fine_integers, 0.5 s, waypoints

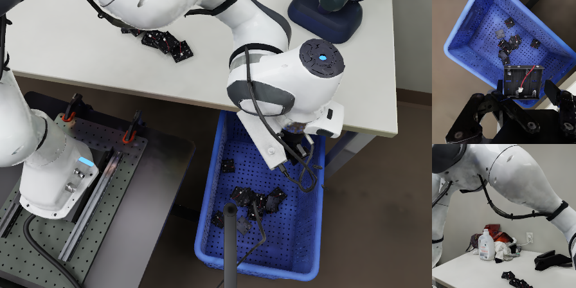R 174 -543 113, -1 0 -100, 72 70 -1, 70. Camera -152 -481 831, 37 12 -92, 30 -95 0
17385,-54252,11298,-12179,-28922,107,6961

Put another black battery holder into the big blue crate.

17418,-54256,11459,-12185,-28950,117,7760
